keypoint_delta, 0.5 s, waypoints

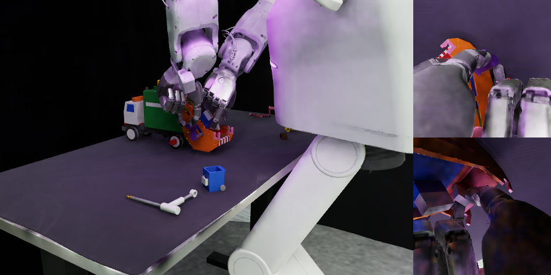R 29 260 1088, -17 98 11, 58 1 81, 7, tips -35 -87 194, -32 -100 192, -18 -75 99, 1 -78 91, 19 -87 80. L -49 235 1007, 20 98 -7, -83 21 52, 12, tips -39 85 193, -39 105 193, -17 75 101, 3 76 93, 21 82 84. Camera 338, 0 26 97, 100 0 0

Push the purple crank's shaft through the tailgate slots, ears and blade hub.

R500500500504500506496500495t500500500i500501500 L503501505511497493491502506t500500500i500500500
